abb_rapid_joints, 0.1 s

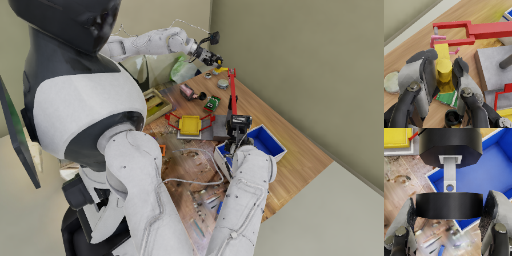R joints -10 9 5 -125 -11 -21 31, 369 -270 274, 48 56 -68, 76 -65 0, 79. L joints 31 -53 -41 -75 29 -22 -31, 624 124 289, 59 -67 -45, -74 -67 4, 16. Camera -6 -477 919, 35 47 -81, 80 -60 0
T_ROB_R: MoveAbsJ [-9.9,9.1,4.5,-125.4,-11.3,-20.8,30.9], vmax, fine, tool0;
T_ROB_R: g_MoveTo 78.8;
T_ROB_L: MoveAbsJ [31.0,-53.4,-41.0,-74.8,28.6,-22.5,-31.2], vmax, fine, tool0;
T_ROB_L: g_MoveTo 15.8;

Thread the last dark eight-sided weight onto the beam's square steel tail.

T_ROB_R: MoveAbsJ [-9.8,7.6,4.8,-125.1,-11.0,-19.8,31.5], vmax, fine, tool0;
T_ROB_R: g_MoveTo 38.5;
T_ROB_L: MoveAbsJ [31.2,-53.3,-40.7,-74.5,28.6,-22.1,-31.9], vmax, fine, tool0;
T_ROB_L: g_MoveTo 11.2;
